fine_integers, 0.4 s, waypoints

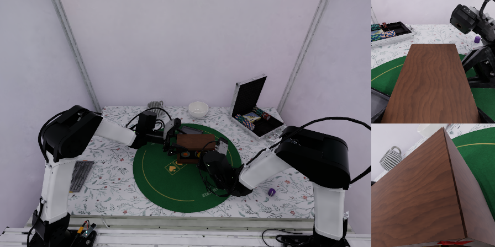R 323 -64 57, 88 29 -37, 1 -79 -61, 14. L 362 17 99, 3 -96 -26, -100 -3 0, 86. Camera -167 -1 655, 76 2 -65, 2 -100 0
32332,-6395,5690,-21784,4387,-13131,1429,36205,1708,9877,14238,-13887,10893,8586

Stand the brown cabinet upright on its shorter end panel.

32290,-6711,5899,-20347,5357,-12246,0,35986,1694,9879,14198,-13885,10860,7222
